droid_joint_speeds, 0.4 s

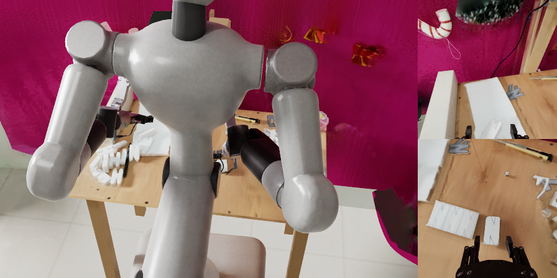R joints -53 10 -30 -128 -1 38 -19, 165 -65 71, 54 21 -81, 29 -96 -5, 47. L joints 56 8 -3 -128 -3 17 -7, 256 229 124, 80 -13 -59, -15 -99 0, 69. Camera -968 -189 1260, 71 11 -70, 15 -99 0

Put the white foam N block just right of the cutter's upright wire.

[0.13, -0.06, 0.00, 0.28, -0.02, -0.14, -0.01, 0.33, 0.00, 0.00, 0.00, 0.00, 0.00, 0.00, 0.00, 0.00]
